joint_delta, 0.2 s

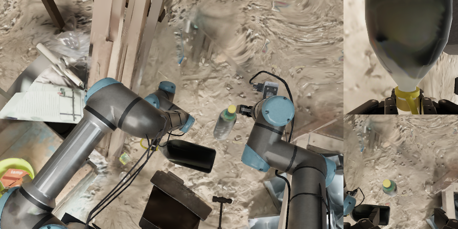R joints 94 -69 104 -143 -87 169, 638 -80 565, 30 7 -95, 26 -97 1, 87. L joints 81 -6 69 -110 -104 256, 497 255 50, -70 -12 -70, -69 -12 71, 33. Camera 156 -6 1675, 30 15 -94, 45 -89 0

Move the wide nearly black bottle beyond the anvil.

R500500500500500500501 L500499501500500500467
